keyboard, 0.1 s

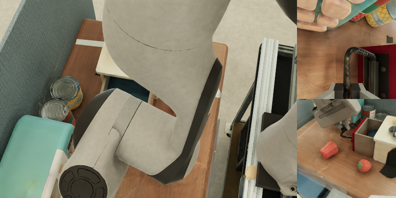R -68 745 262, 8 85 52, 15 -53 84, 8. Camera 796, 0 89 45, 100 0 0

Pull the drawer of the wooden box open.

> s1 x4
